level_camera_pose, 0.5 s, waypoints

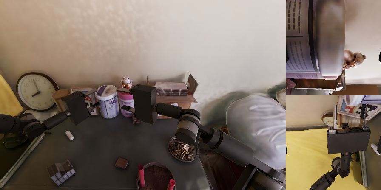R -90 333 459, -87 11 49, 9 99 -6, 86. L -270 415 584, 58 0 81, 1 -100 -1, 86. Base. Camera 583, 0 56 83, 100 0 0
R477583365413511549509599494086 L432604396558500581501400499086 B500500500

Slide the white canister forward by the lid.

L432604396558500582501400499000
